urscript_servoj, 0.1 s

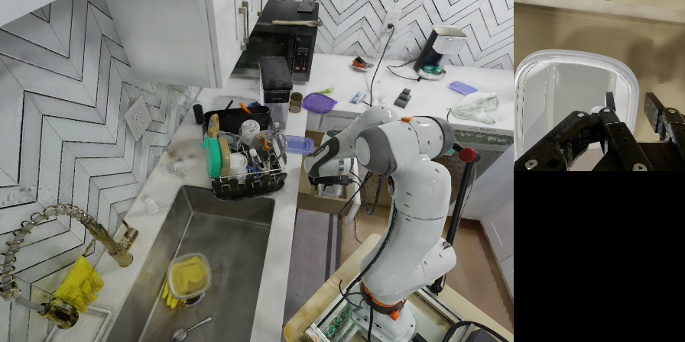R joints -22 21 -6 -134 7 155 10, 442 -251 -143, -1 1 -100, 71 71 0, 34. Camera 51 477 872, 50 -42 -76, -64 -76 0
servoj([-0.3910, 0.3606, -0.1090, -2.3456, 0.1196, 2.7109, 0.1796])
rq_move(155)

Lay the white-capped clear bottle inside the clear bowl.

servoj([-0.3853, 0.3536, -0.1126, -2.3468, 0.1126, 2.6953, 0.1875])
